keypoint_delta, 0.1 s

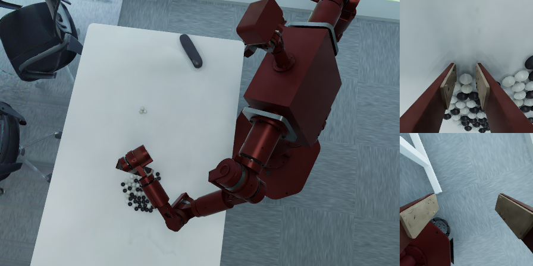R 271 1638 867, -29 95 13, 49 3 87, 74. L -269 1359 121, -1 100 0, 95 0 -30, 23. Base. Camera 1371, 0 98 22, 100 0 0

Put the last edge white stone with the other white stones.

R500500500500500500500500500 L501500499487500505514500497 B500500500
